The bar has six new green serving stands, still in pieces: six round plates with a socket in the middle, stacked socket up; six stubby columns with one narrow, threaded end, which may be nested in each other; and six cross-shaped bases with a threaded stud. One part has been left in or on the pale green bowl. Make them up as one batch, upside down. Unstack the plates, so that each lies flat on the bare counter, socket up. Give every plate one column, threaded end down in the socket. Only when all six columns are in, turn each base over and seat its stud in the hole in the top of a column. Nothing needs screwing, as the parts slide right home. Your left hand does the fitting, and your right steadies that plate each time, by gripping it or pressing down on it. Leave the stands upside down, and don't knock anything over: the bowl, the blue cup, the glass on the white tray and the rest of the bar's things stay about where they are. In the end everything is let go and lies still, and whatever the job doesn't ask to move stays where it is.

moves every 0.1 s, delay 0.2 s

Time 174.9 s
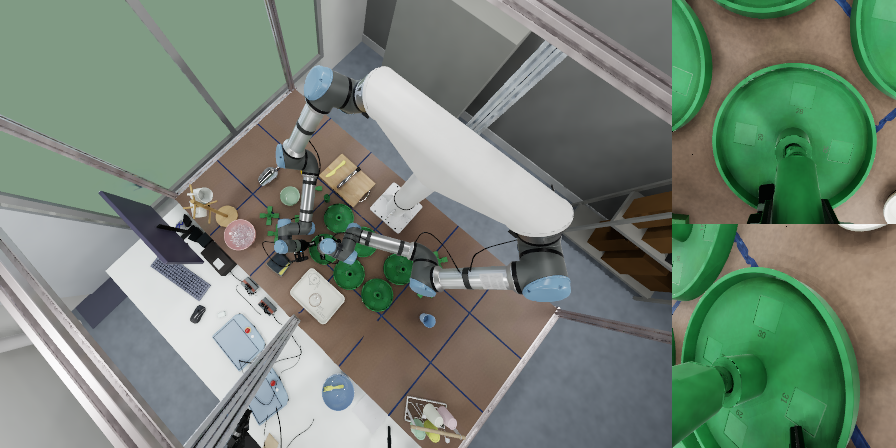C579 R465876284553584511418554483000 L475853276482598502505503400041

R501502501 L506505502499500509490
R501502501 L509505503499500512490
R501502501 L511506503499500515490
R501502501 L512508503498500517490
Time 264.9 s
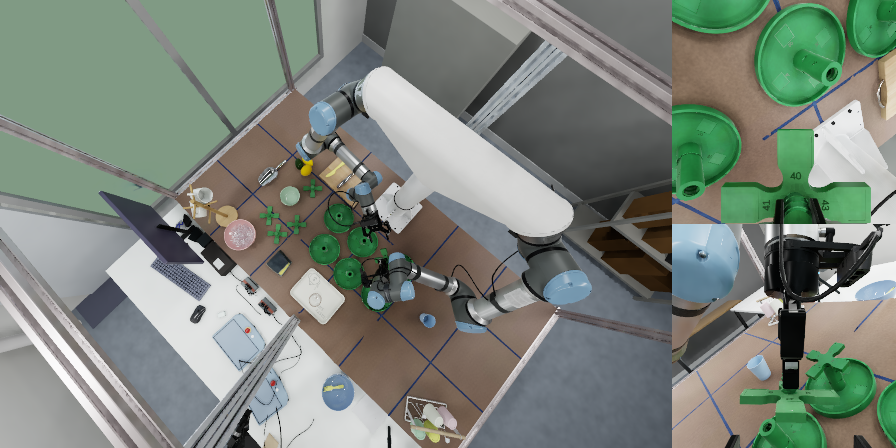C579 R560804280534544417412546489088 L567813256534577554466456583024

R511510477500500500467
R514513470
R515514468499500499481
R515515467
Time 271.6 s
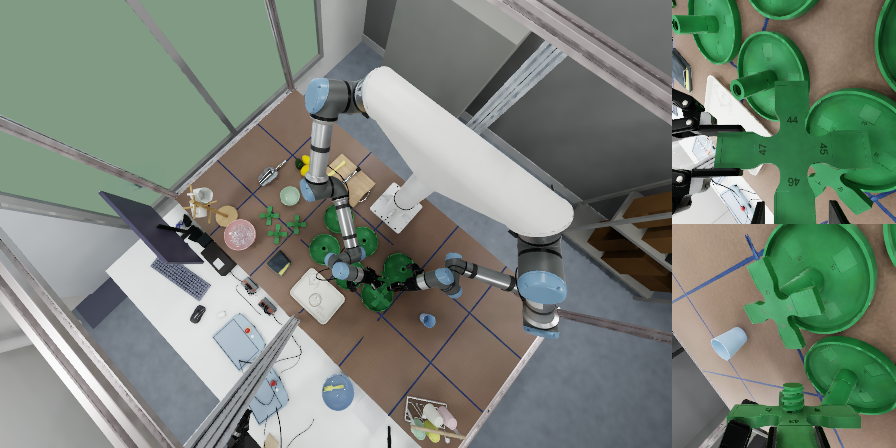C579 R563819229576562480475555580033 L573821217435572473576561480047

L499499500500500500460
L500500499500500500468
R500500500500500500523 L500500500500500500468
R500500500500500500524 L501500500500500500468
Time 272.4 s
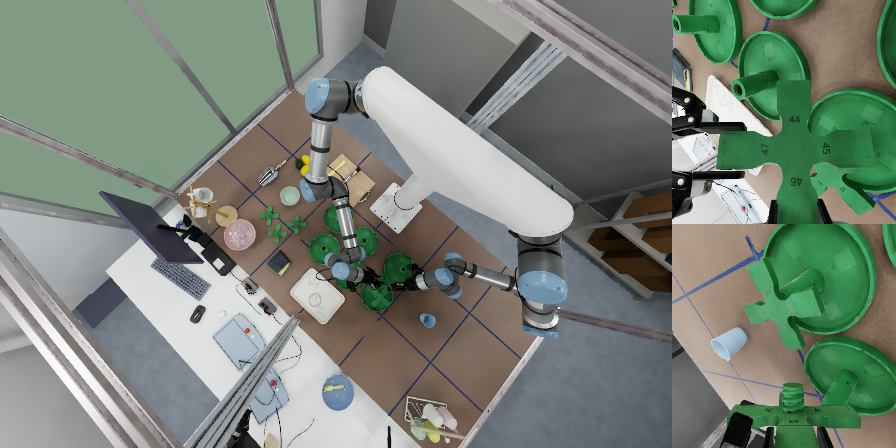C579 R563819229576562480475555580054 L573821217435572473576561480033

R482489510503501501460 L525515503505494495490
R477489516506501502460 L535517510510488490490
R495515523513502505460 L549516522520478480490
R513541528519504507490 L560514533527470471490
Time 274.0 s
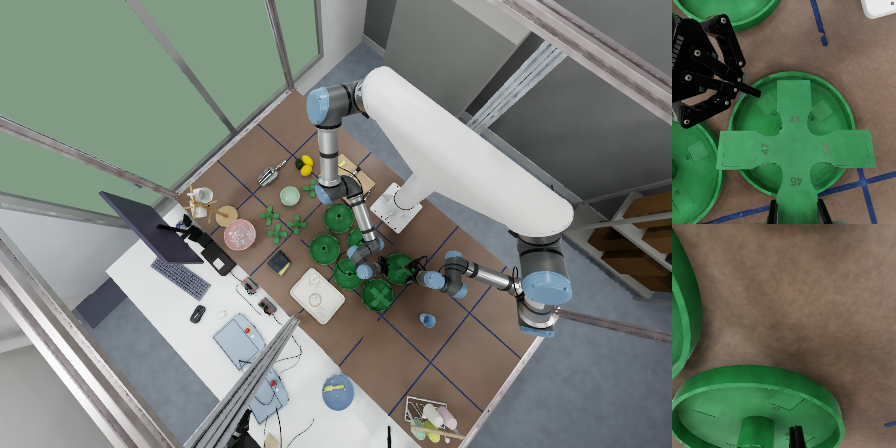C579 R585868251560579511480501598000 L608838234499600501585500552033

R505509501 L500502502
R504504500
R503501500
R503500500
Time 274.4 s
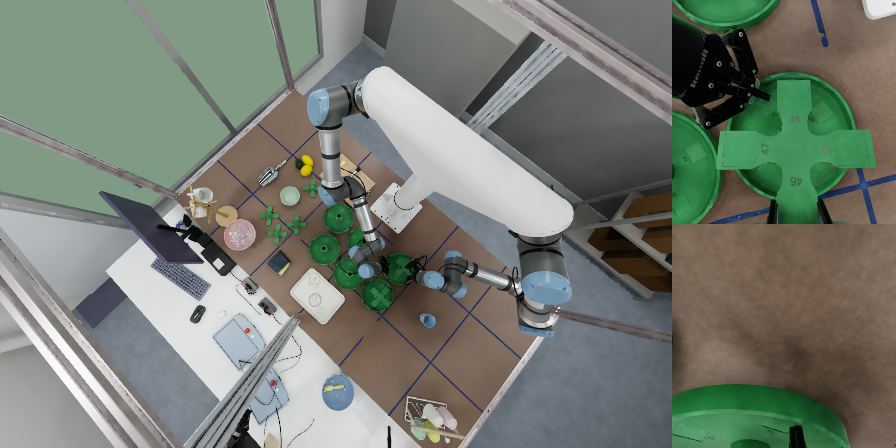C579 R587873251560579512480500598000 L608839235499600501585500553033

R502500500
hold
hold
hold
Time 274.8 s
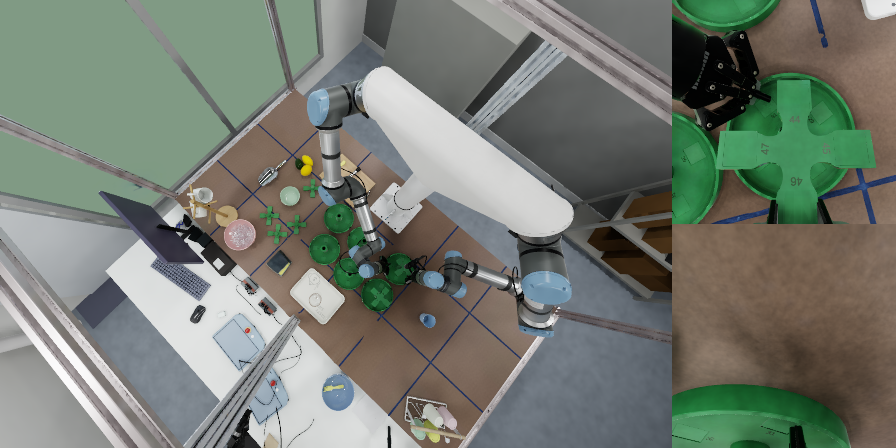C579 R587873251560579512480500598000 L608839235499600501585500553033

hold
R500502500
R500504500
R500505500 L501500499
R500505500 L501501500
R500504500 L501503500
R500503500 L501504500
R499503500 L501506500
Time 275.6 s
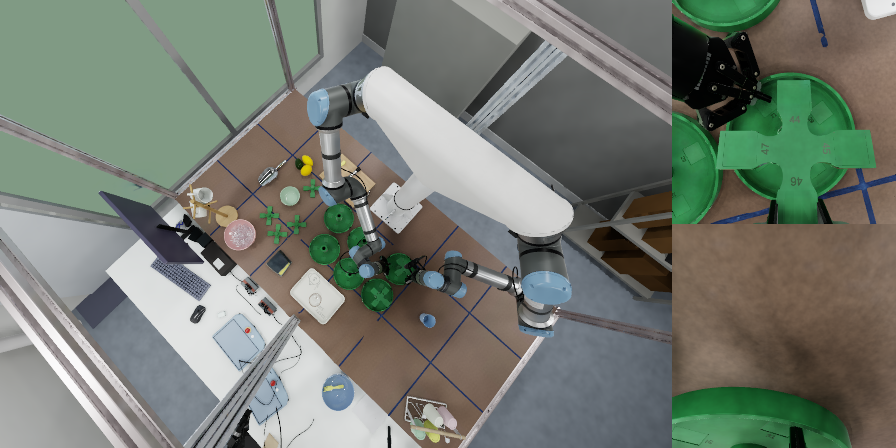C579 R588874251560579512480500598000 L608839235499600501585500553033

R499502500 L501508500
R499502500 L500507501
R500502500 L499507502
R500502500 L498506504
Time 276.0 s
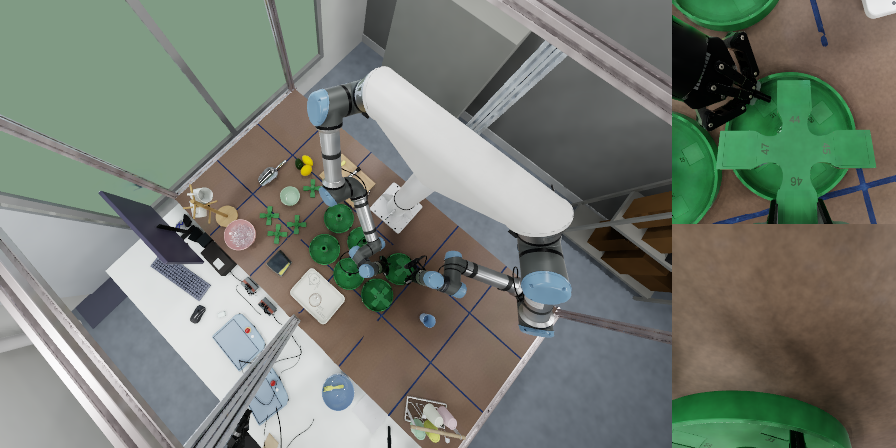C579 R587875251560579512480500598000 L608840235499600501585500553033

R500503500 L497505505
R500503500 L497505504502500501490
R499503500 L498507502503500502490
R499503501 L500509499507500503490
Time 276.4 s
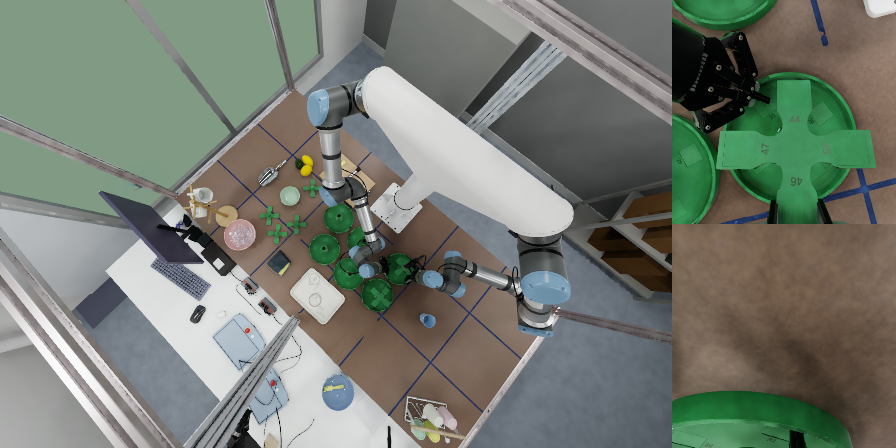C579 R588875251560579511480501598000 L608842236499600502585500552033

R499503501 L502511497510500505490
R498503502 L503513494513500506490
R498503502 L504515493516500508490
R498502502 L504518493517500509490
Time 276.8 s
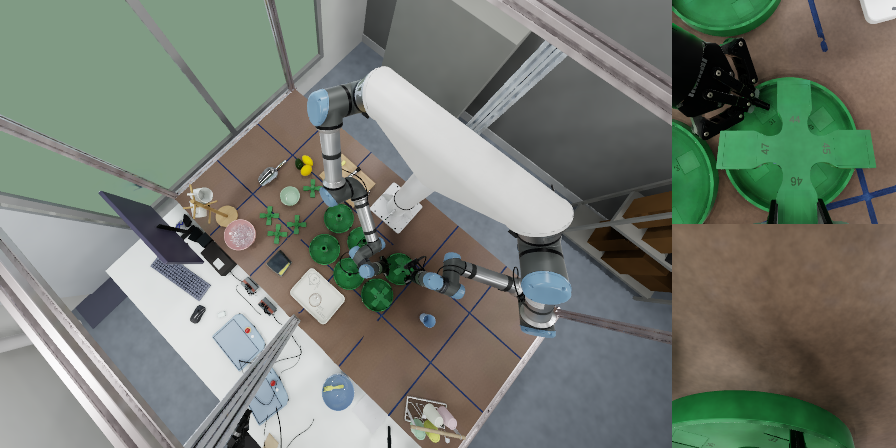C579 R588875251560579511480501598000 L608844235495599509585499552033

R498502502 L504520493518500509490
R498502502 L504519494515500508490
R498503502 L503517495513500506490
R498503502 L503513497508500504490
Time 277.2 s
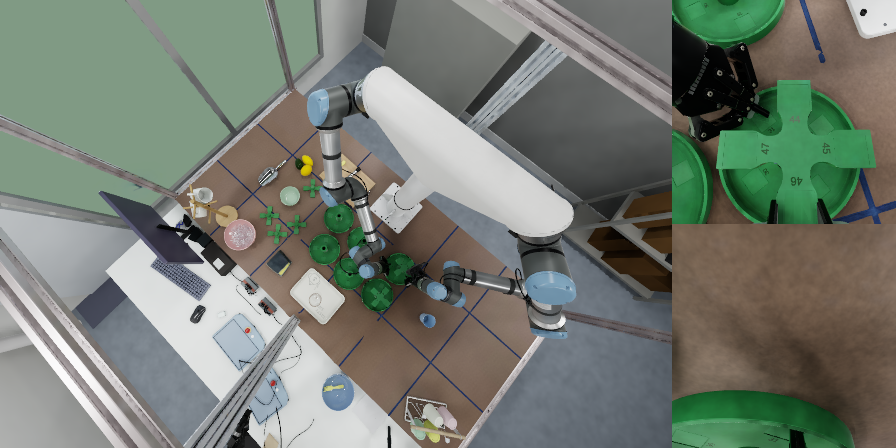C579 R588875251560579511480501598000 L609848234489597522585498552033

R499503502 L502510498505500502490
R499502502 L501507499503500501490
R499502502 L501505499
R499502502 L501503499
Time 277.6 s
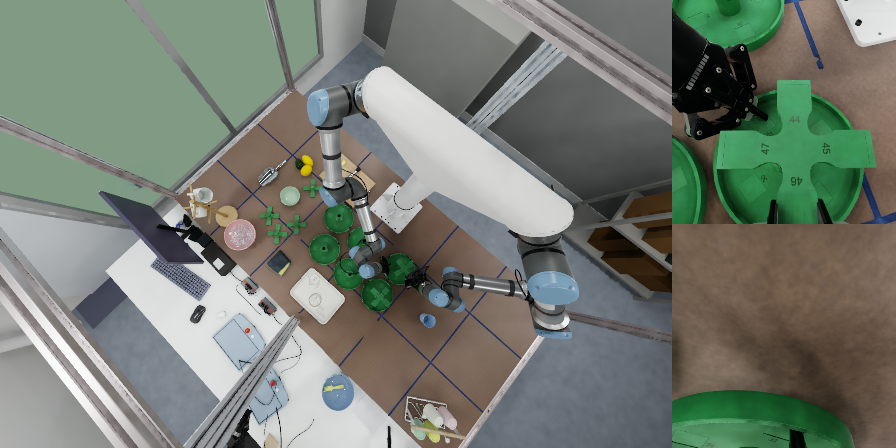C579 R588875251560579511480501598000 L609851234486595529586497552033

R499502501 L501502499
R499502501
R499502501
R499502501
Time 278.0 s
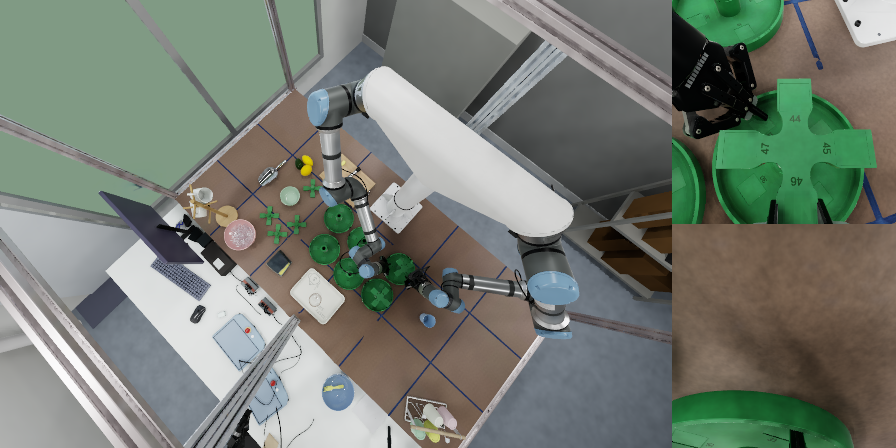C579 R588875251560579511480501598000 L609852233486595529586497552033

R499502501
R499502501
R499502501
R499502501
R499502501
R499502501
R499502501 L500500500500500500520
R499502501 L500500500500500500520
R499502501 L500491499500500500520
R499502501 L501483497500500500520
R497495501 L488467500504492502515
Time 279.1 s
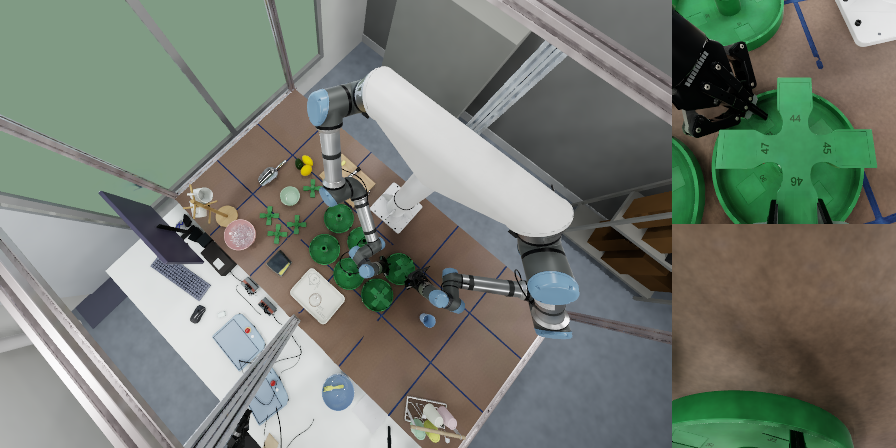C579 R588875251560579511480501598000 L609851233486595529585496552044

R494487500 L476454504509484504500
R487472501 L453448513517471506536
R480457500 L433445522525460509536
R461450509500500503500 L418445529533454508536
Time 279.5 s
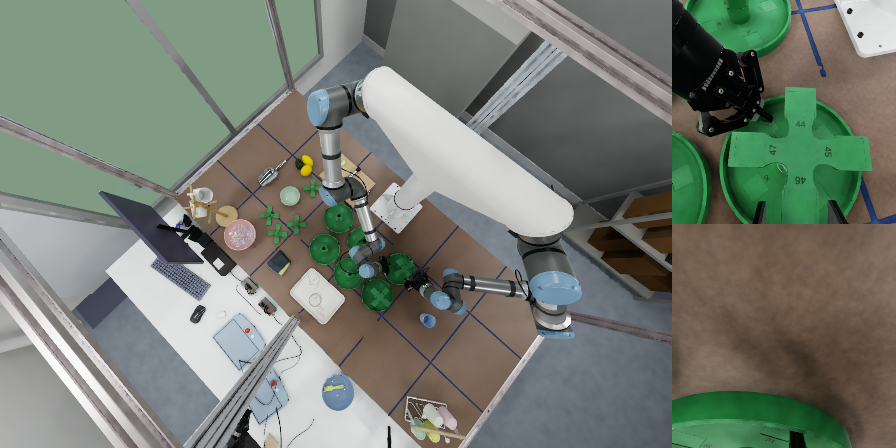C579 R587873251560579512480500598000 L604842234480592533578495562053

R443449518499499506500 L410446532539451506535
R427452528498499508500 L406445535545453503522
R415454535498499510500 L405445535549456500507
R408458539497500511540 L403444536553461496500
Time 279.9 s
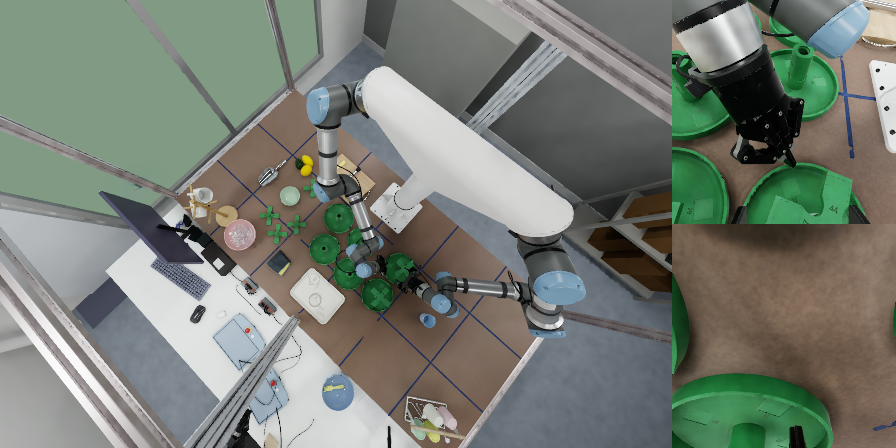C579 R575861255557582512480500598000 L584830241459578547549476584088

R404460541497500511540 L402444537557465493500
R402464542497500512540 L401443538559471489500
R401466543497500512540 L400442538562476486500
R400469543497499512540 L398440539563482481500
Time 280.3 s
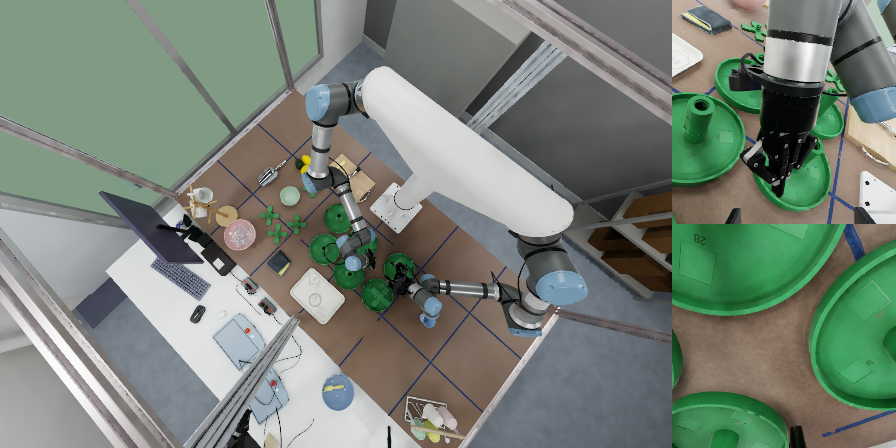C579 R555853264550586510480500598014 L564820248447560559526445579088

R399472544497499512540 L397439539564487478500
R399475544497499512540 L396438540563494473500
R398477544497500512540 L395437540563500470500
R398480544497500512536 L400440542558504470500
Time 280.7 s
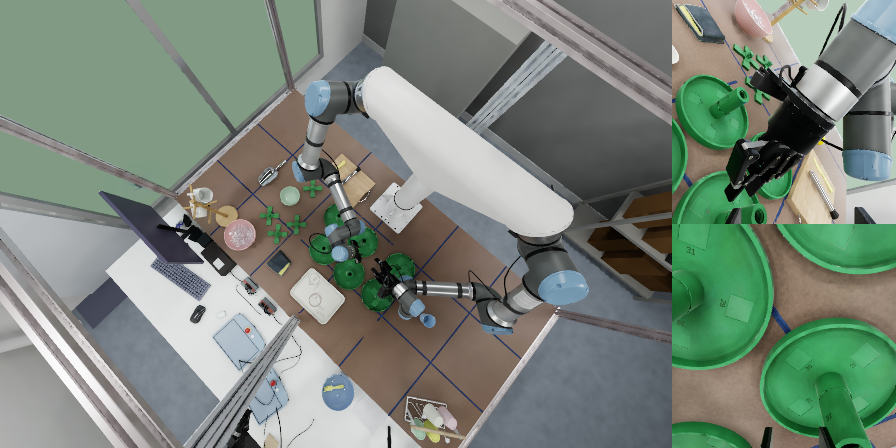C579 R531846275541591509479500598052 L543808256443537573506413548088

R397482544497500513521 L404444544553508470500
R397486544497500513509 L421455543541508476500
R397488544497499513508 L439466542529508482500
R397492544497499513500 L462477532518505489500
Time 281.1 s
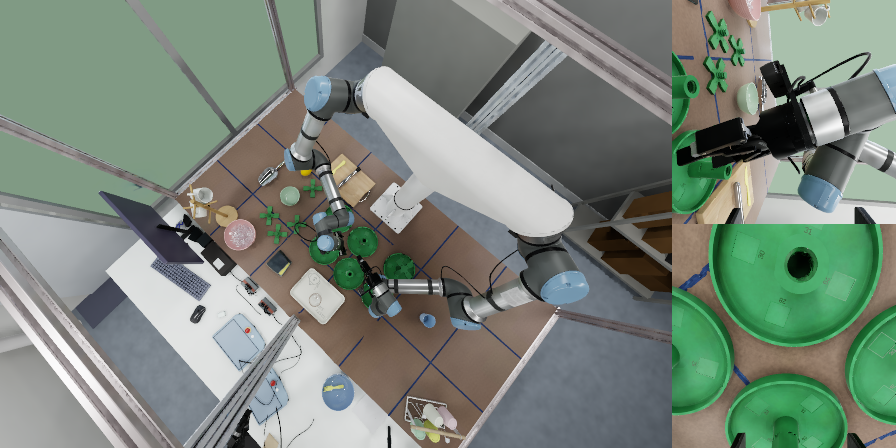C579 R507842286531595507479500598086 L520797265450514586485401507088

R397494544497499512500 L479487523510503494500
R397497544497499512500 L489492514505502497500
R397500544497500512500 L495496508
R397504544497500513500 L498497505
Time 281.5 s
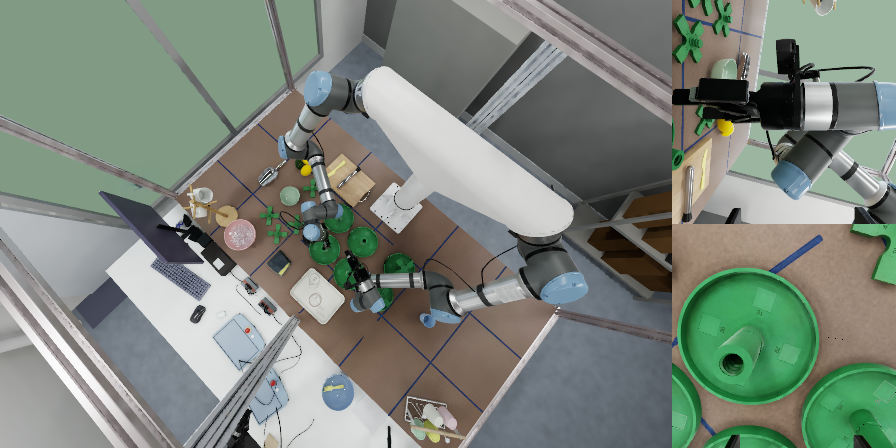C579 R482841297521598505478500598088 L511792272454506589476403494088

R397506544496500513500 L499498503
R397511544496499513500
R398514543496499512500
R413527537497499511500
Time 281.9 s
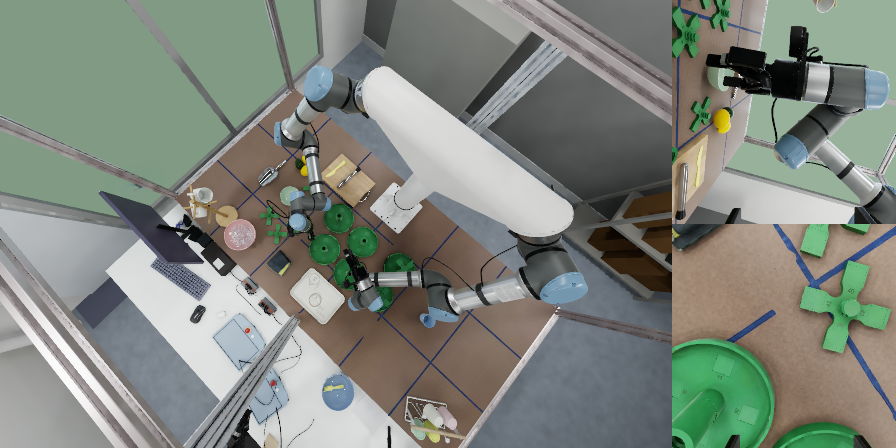C579 R457842308510599503478500598088 L511791274455505589475403493088

R426540531498500509500
R449542521499500506500
R468541513499500504500
R482530507
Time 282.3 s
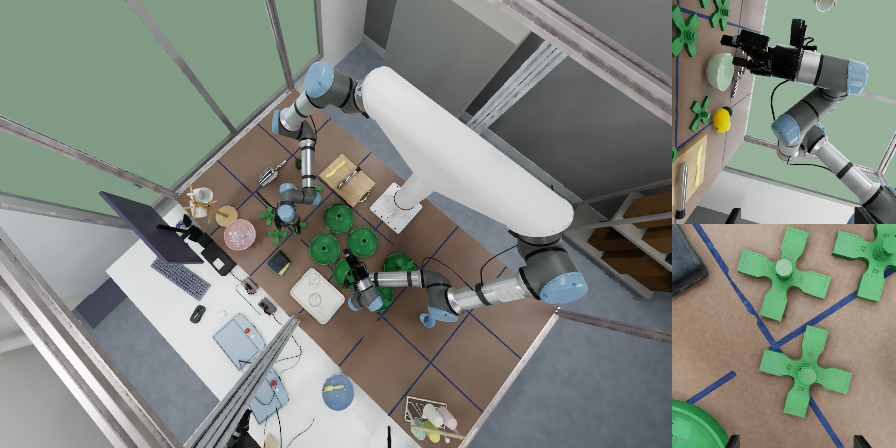C579 R437849317502600501478500597088 L511791274455505589475403493088

R491519503 L501501498
R496511501
R498505500
R499502499
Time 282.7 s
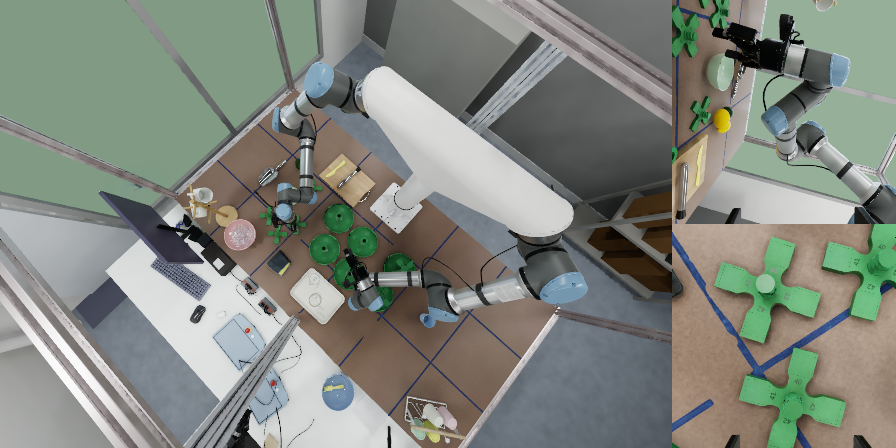C579 R433856319500600500478500597088 L511792274455505589475403493088

hold
hold
hold
hold
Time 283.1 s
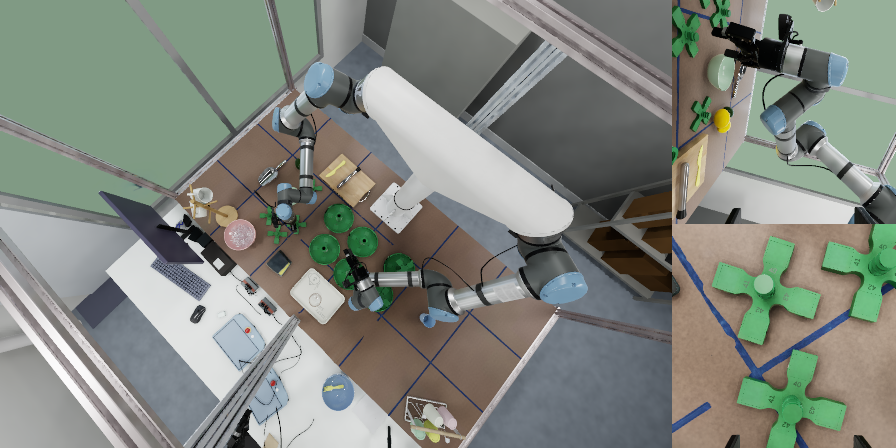C579 R433857319500600500478500597088 L511792273455505589475403493088

hold
R501507499500500500460
R500515499500500500460
R500529500500500500460
R500539500
R500543501500500500473
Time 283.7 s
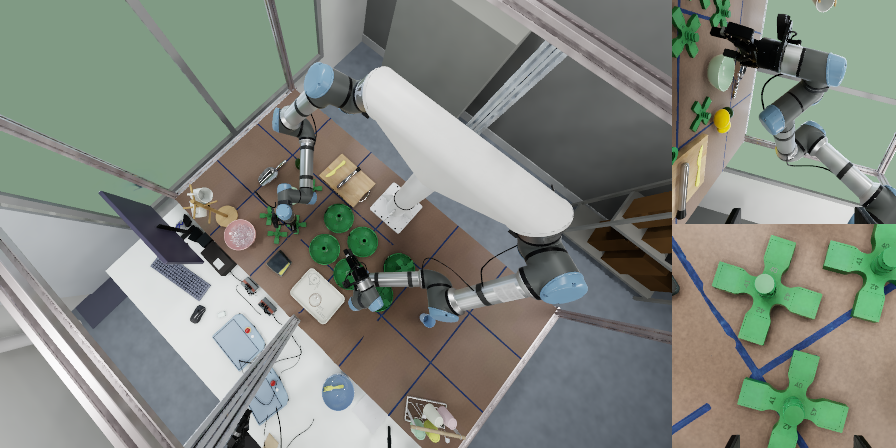C579 R433859319500600500478500597073 L511792273455505589475403493088

R500543501500500500489
R500535501
R500527501
R500517500
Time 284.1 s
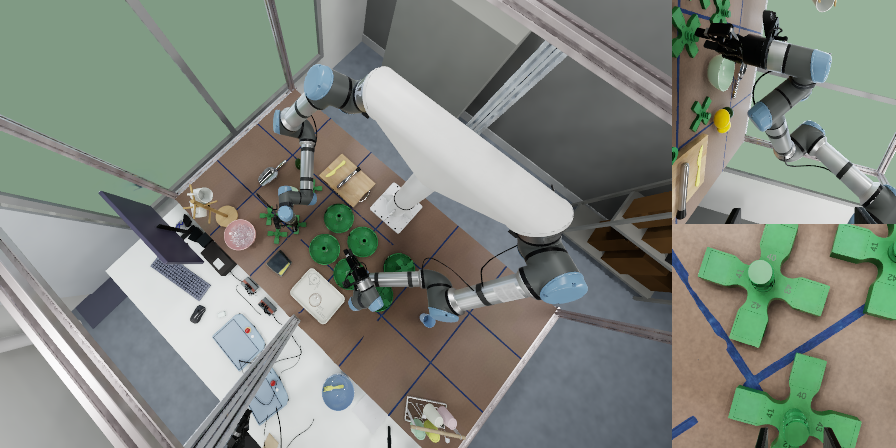C579 R433870319500600500478500597047 L511792273455505589475403493088

R500510500
R500505500500500500460
R500502500500500500460
R500501501500500500460
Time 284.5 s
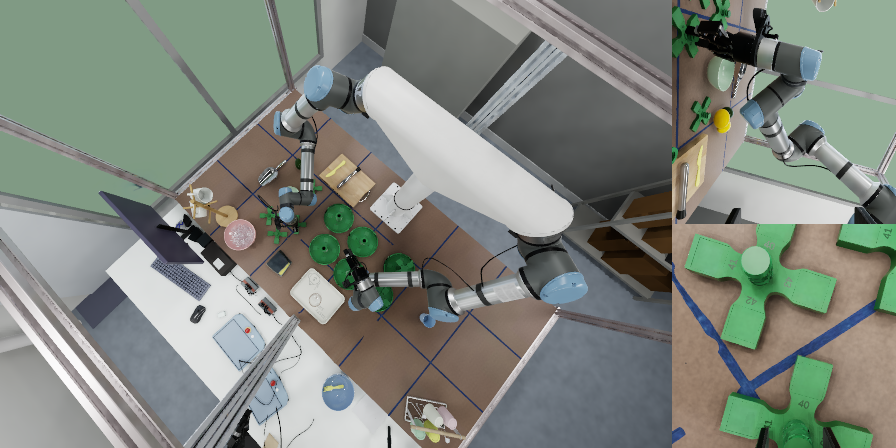C579 R433873319500600500478500597046 L511791273455505589475403493088

hold
R500493501500500500468
R500485501500500500476
R503470499498500500476
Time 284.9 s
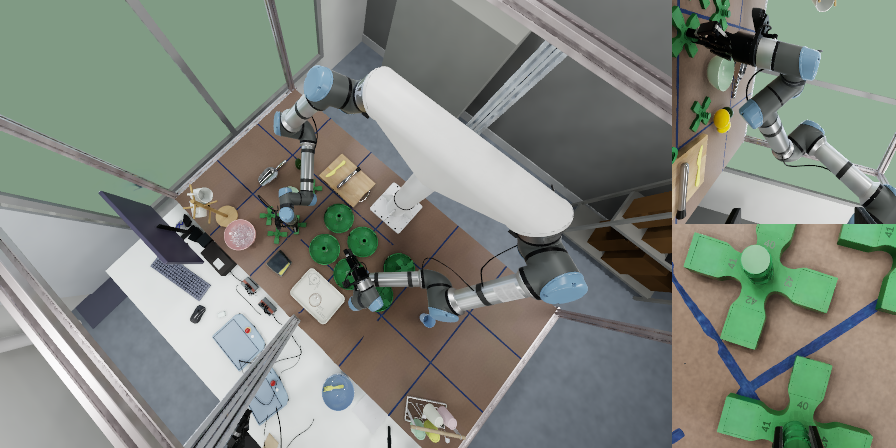C579 R433873319500600500478500597024 L511791273455505589475403493088

R506455498495500499476
R521442492485502498490
R534433487476503498490
R549426481466505497490
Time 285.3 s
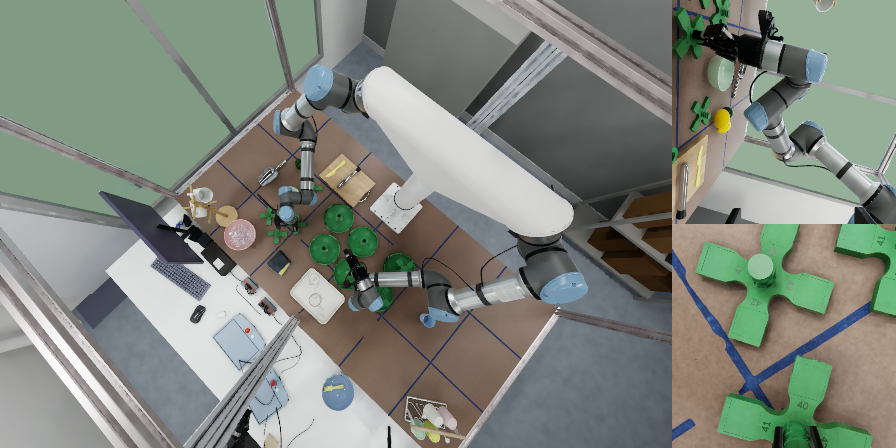C579 R434866318500600497478503597024 L511791273455505589475403493088

R559421477459506497490
R567419475454507496490
R571417474451508495490
R573415474450508495490
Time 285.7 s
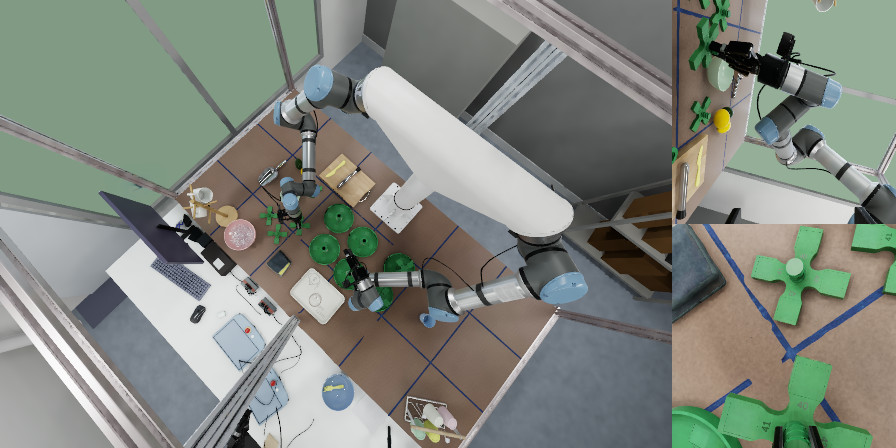C579 R445849313500595469482531593024 L511791273455505589475403493088

R574413474449508494490
R574412474449508494490
R574412475448507494490
R573412475448508494490
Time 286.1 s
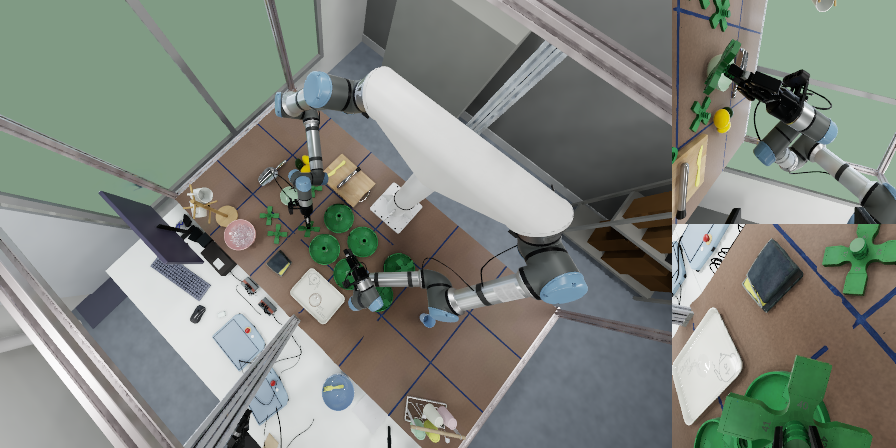C579 R465828305499570429489571570024 L511791273455505589475403493088

R572412477449508494490
R567417477452508495490
R562423478455507495490
R546442475466506496490
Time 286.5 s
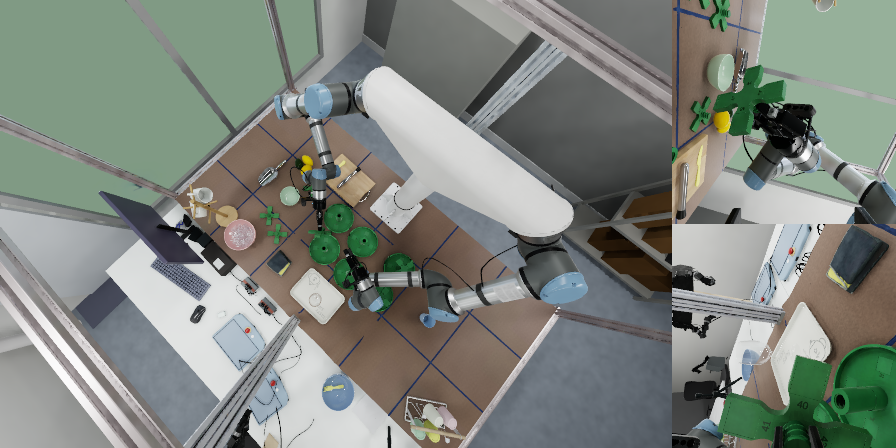C579 R481810298497539408494592539024 L511791273455505589475403493088

R531462473476505497490
R517478479486503498490
R509488485492502499490
R504494491496501500490
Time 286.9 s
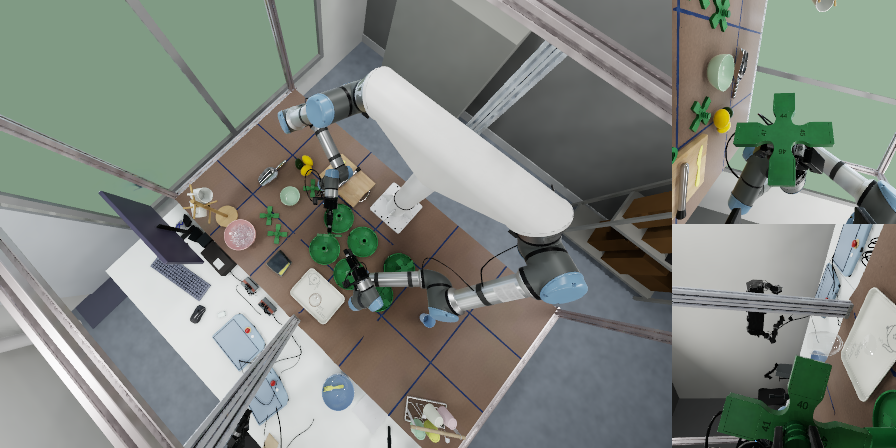C579 R492796292493512401498599512024 L511791273455505589475403493088

R502497495
R501498498
R500499499
hold
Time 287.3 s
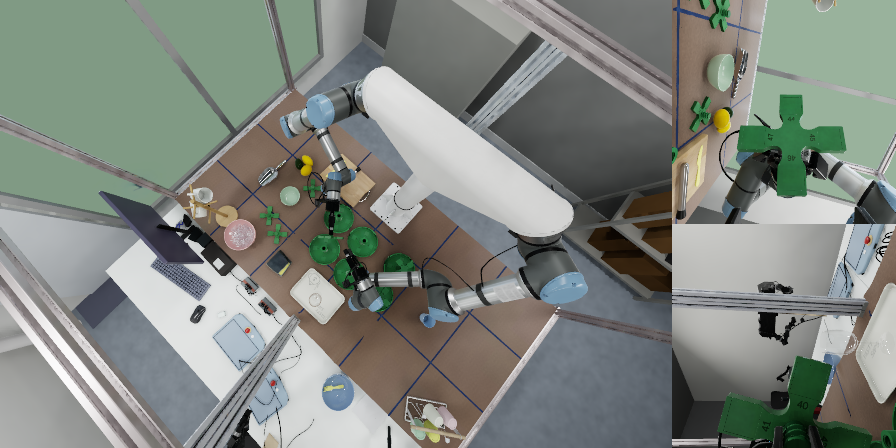C579 R493795290492509401498600509024 L511791273455505589475403493088

hold
hold
L496501508500500501466
L491502515500499501466
L486503525500499502466
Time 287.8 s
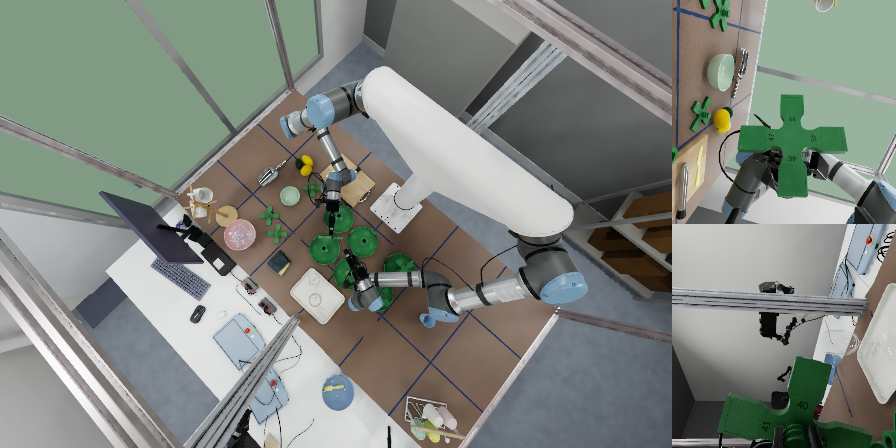C579 R493795290492509401498600509024 L511792274455505589475403493088

L481503532
L480503534500499502481
L480503535500500501495
L484502528
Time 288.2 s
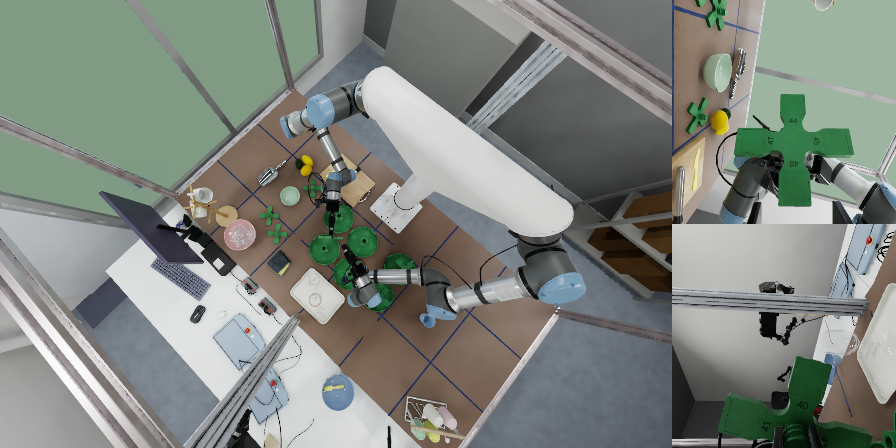C579 R493795290492509401498600509024 L508792279454504589477403493054

L488501522
L492500514
L495500509
L497499505500500500460
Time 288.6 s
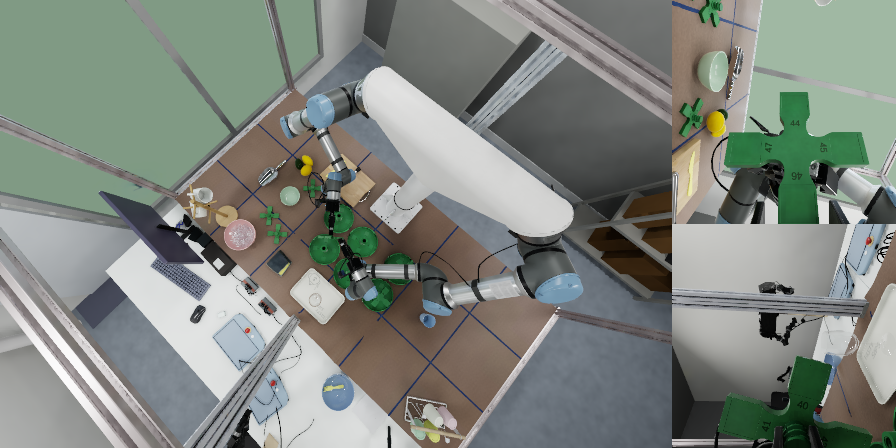C579 R493795290492509401498600509024 L504793286455504589477403493054

L498499503500500500460
L499499501500500500460
hold
L499499500500500500460
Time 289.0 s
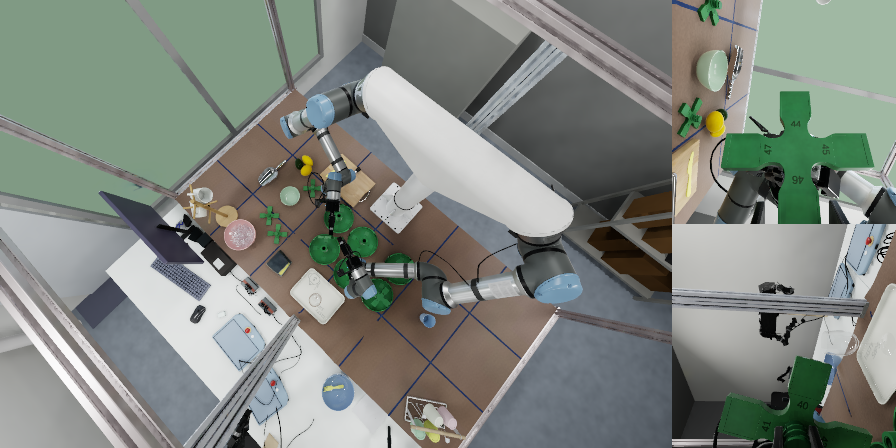C579 R493795290492509401498600509024 L504793287454504589477403493037

L499500500500500500468
R501500500500500499524 L500500500500500500468
R501499500500500499524 L500500500500500500468
R501499500500500499524
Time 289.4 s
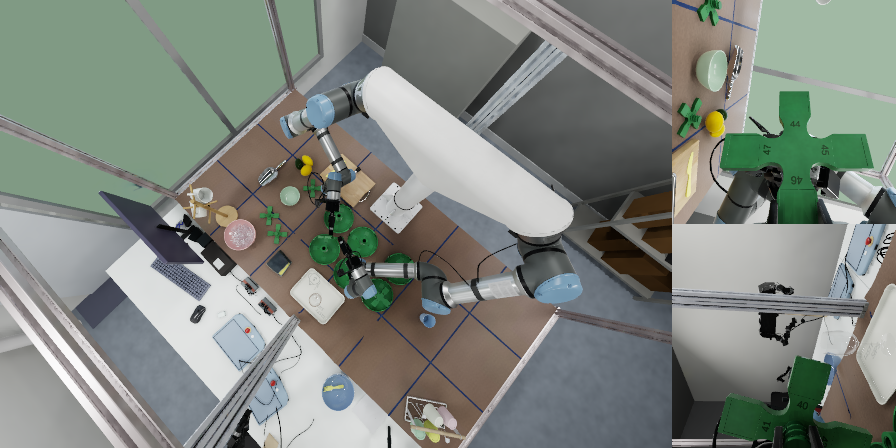C579 R493795290492509401498600509024 L503793287454504589477403493033

R501499500500500500524
R501499507500500500519 L499500491
R501499515 L499501482
R505503527502501496500 L503508470490497505490
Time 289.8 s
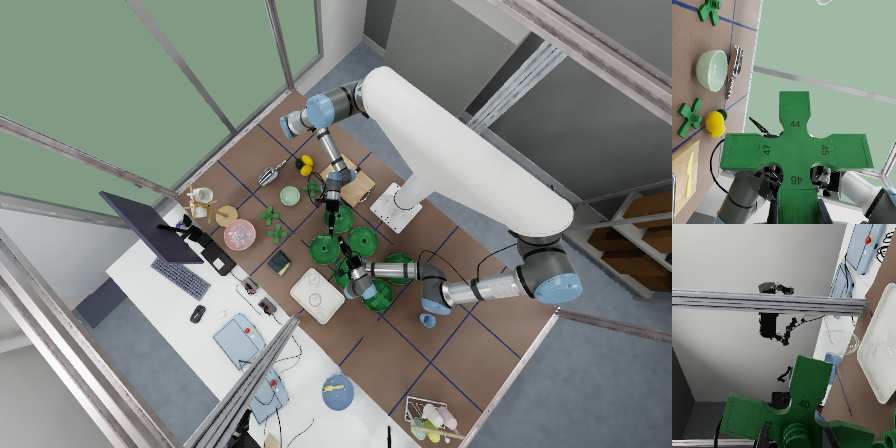C579 R493794290493509401498600509048 L503793287455504589477403492033

R508507536504502491500 L507514460480493510490
R520525517510507475460 L514526450463491518490
R530543494516512461460 L521535442449489523490
R539558471520519449460 L527542436437494525490
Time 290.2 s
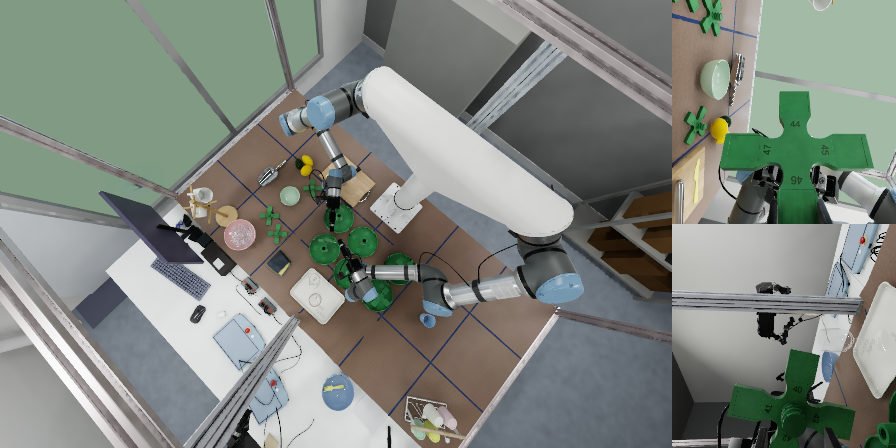C579 R495796296492511401504599511048 L504795281451510587483402502033

R545568455522525441490 L532546432428498524490
R548573446522533438466 L535548429423508521490
R549577443521539438482 L538551425418516517490
R551580440519547439492 L541554421416528511490
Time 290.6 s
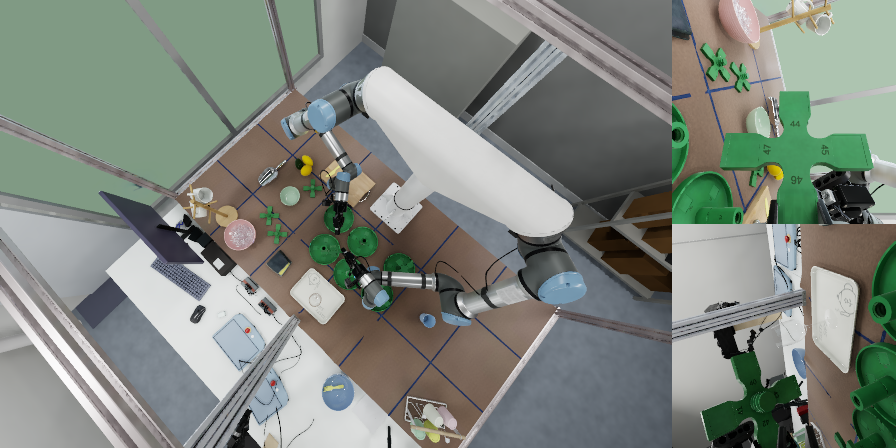C579 R504809289487532406547585522008 L508804268441537572500411545033

R552583439518553440491 L544556417413538505490
R553584437515561443500 L548559413415550497490
R555586435513567445500 L551561409416560490490
R557587434508575449500 L553566410423567484490
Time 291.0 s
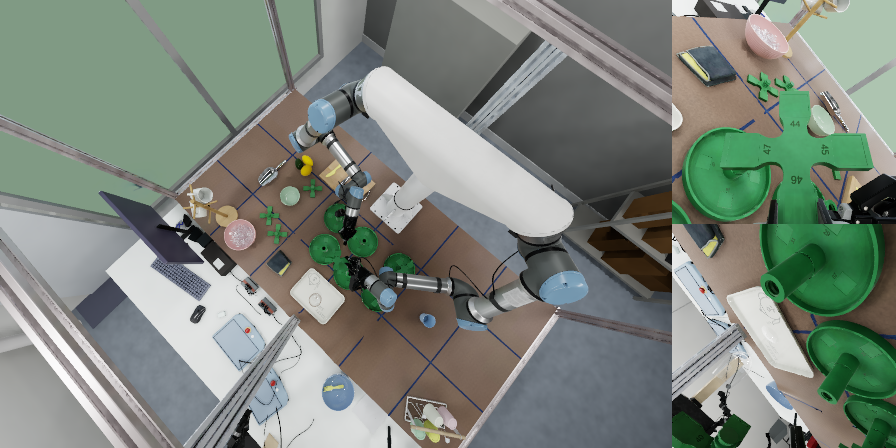C579 R516828274476556421588547507000 L513814254445567550517450585033

R558588432505581453500 L555570411429571478490
R556591432502583459500 L550571423442563477490
R554593433499585465500 L545571437454554478490
R540591442498572473500 L539560451466544481490
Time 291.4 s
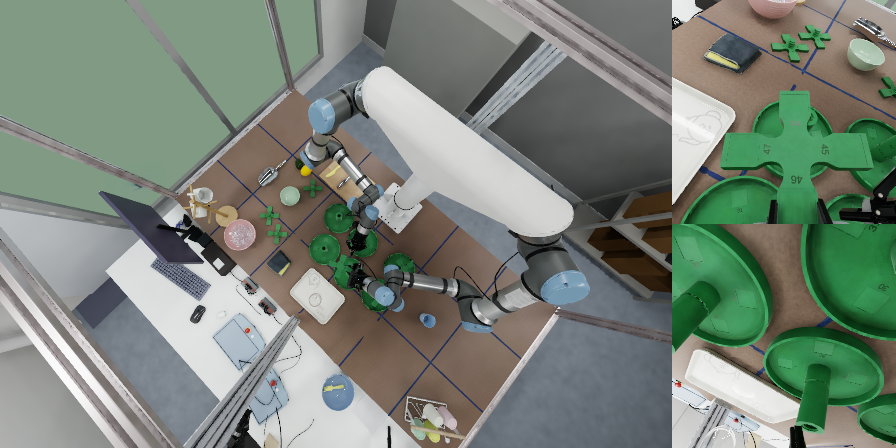C579 R525844262465570437593520470000 L517823242459586532538484591033

R526588452498557481500 L531549464477533485490
R514572465498541488500 L522534478487521489490
R504554477499525494500 L513521488493511494490
R500534488499513497500 L507511494497505497490
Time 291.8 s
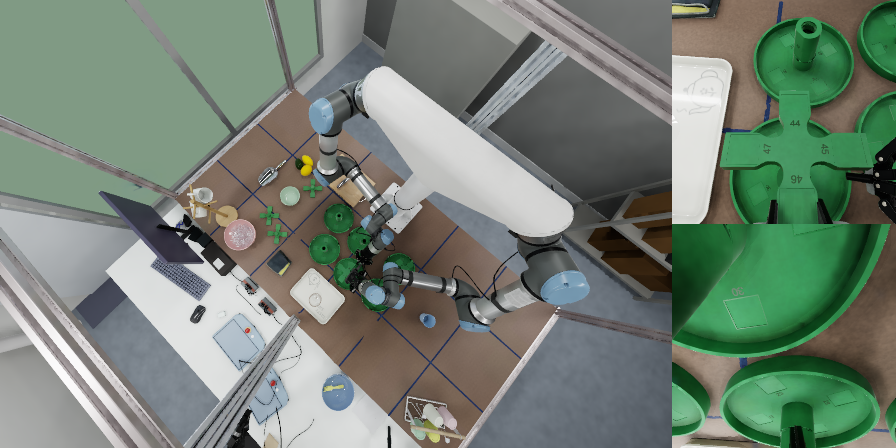C579 R534866249452578460566502425000 L526837231481597517566500575033

R499519493500506499500 L504506497498502498490
R499510496 L502503498
R499505498 L501502499
R499502498
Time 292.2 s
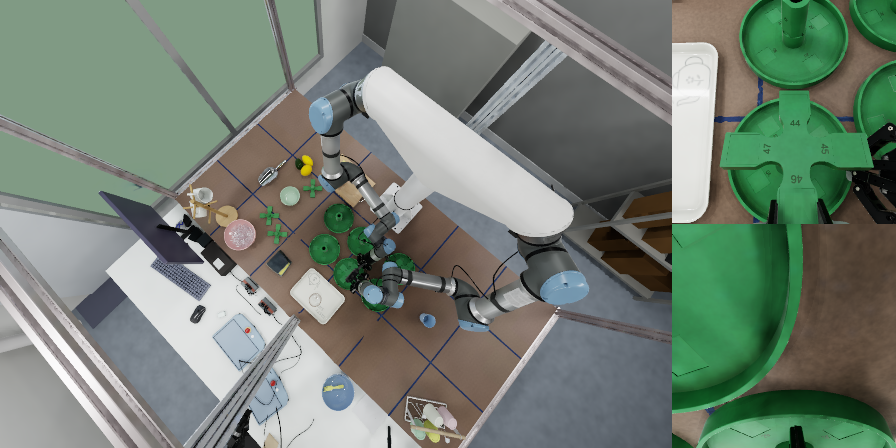C579 R534873247451579464560500420000 L527839230484597515569500573033

hold
hold
hold
hold
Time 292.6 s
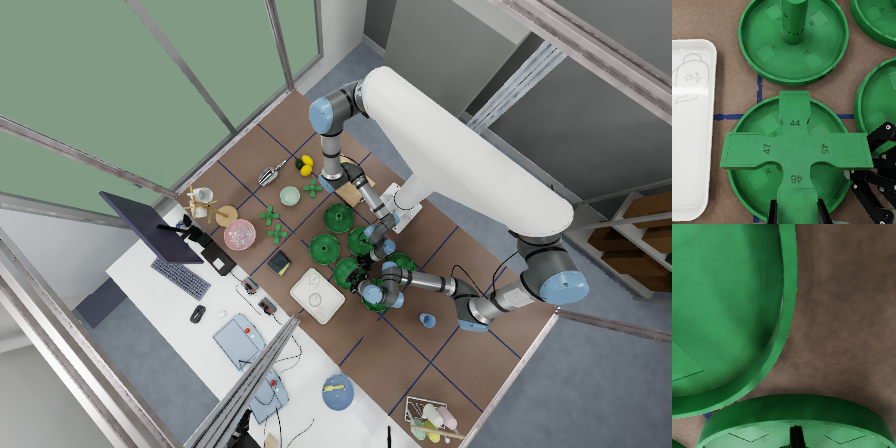C579 R534873246451579464560501420000 L527839230484598515569500573033

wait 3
R500502501
R500504501
R500505501 L500501499
R500506501 L500502499
R500505501 L500503499
R500505501 L500505499
